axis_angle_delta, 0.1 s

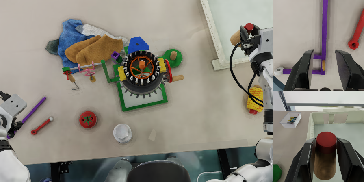R 454 -287 215, 96 14 -26, 14 -99 0, 27. L 242 412 51, 20 -7 -98, -65 -76 -7, 30. Camera 90 39 927, 26 -1 -96, -4 -100 0

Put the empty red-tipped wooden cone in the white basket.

right position: 0.0 0.0 0.0; rotation: 0.08 -0.87 0.48 0.1; gripper: 0.0
left position: -0.6 0.8 0.0; rotation: 0.34 0.76 0.56 1.4; gripper: 3.2
